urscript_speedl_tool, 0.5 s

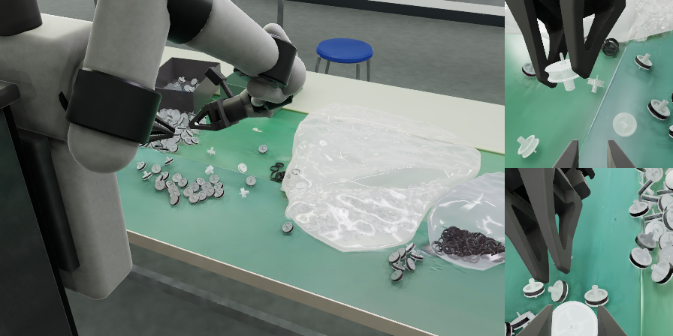R -137 576 1060, -90 42 10, 27 37 89, 21. L -200 593 1050, 97 23 -6, -9 11 -99, 14. Camera 692, 0 55 83, 100 0 0

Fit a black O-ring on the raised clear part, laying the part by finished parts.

speedl(in_tool([0.026, -0.016, 0.007, -0.07, 0.47, 0.50]), a=5) # right
rq_move(212) # right
speedl(in_tool([0.016, -0.006, 0.014, 0.20, 0.36, -0.13]), a=5) # left
rq_move(213) # left
